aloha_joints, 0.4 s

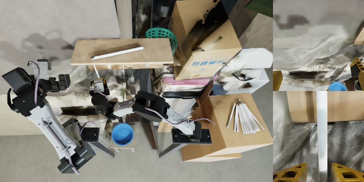R joints 77 142 91 53 65 0, 277 212 707, 98 20 1, 20 -98 -3, 29. L joints 42 40 65 -67 33 26, 190 361 877, 82 1 -57, 2 -100 1, 94. Camera -179 -14 1461, 46 1 -89, 2 -100 -1
[0.725, 0.699, 1.128, -1.168, 0.568, 0.448, 1.00, 1.340, 2.476, 1.581, 0.917, 1.141, 0.006, 0.30]

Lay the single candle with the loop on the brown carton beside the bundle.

[0.725, 0.699, 1.128, -1.168, 0.568, 0.448, 1.00, 1.323, 2.478, 1.580, 0.908, 1.113, 0.001, 0.11]
